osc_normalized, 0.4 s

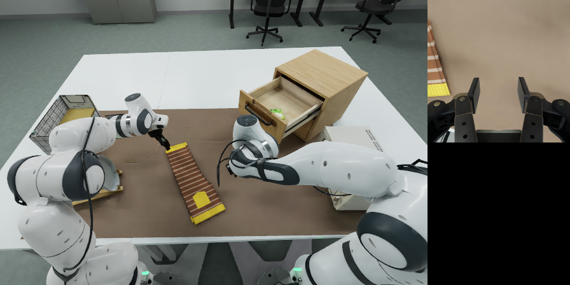R 382 -105 119, 0 -1 -100, 36 -93 1, 48. L 589 276 76, 1 -20 -98, -75 -64 13, 50. Camera -123 12 956, 64 0 -77, -2 -100 -2

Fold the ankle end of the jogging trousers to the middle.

[-0.001, 0.002, -0.001, 0.000, 0.000, 0.000, -0.11, 0.018, -0.015, -0.004, 0.058, 0.001, -0.122, -0.16]
